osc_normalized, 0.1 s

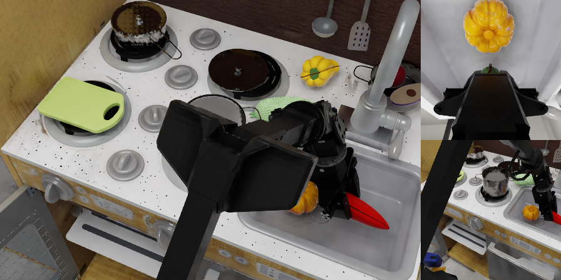R 400 -107 52, -2 -41 -91, 100 -9 2, 28. Camera -5 -86 672, 55 24 -80, 41 -91 0

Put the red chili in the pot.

[-0.003, -0.003, -0.004, 0.000, 0.000, 0.000, 1.00]
